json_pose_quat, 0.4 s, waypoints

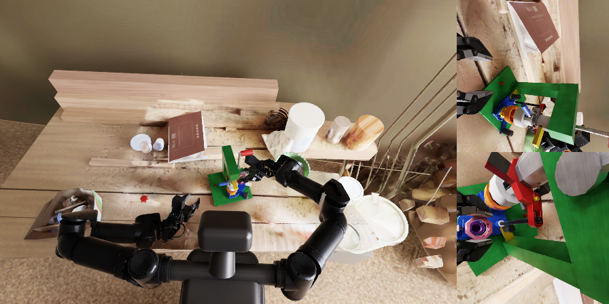R 518 -82 114, 11 68 -72, 99 -16 0, 36. L 352 160 171, 84 -34 -42, -38 -93 0, 47. Camera -110 -7 1276, 56 0 -83, 4 -100 2
{"right": {"position": [0.518, -0.082, 0.114], "rotation": [0.241, -0.708, -0.601, -0.283], "gripper": 0.036}, "left": {"position": [0.352, 0.160, 0.171], "rotation": [0.104, 0.826, -0.161, 0.531], "gripper": 0.047}}

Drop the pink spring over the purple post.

{"right": {"position": [0.517, -0.082, 0.104], "rotation": [0.242, -0.708, -0.601, -0.281], "gripper": 0.022}, "left": {"gripper": 0.048}}
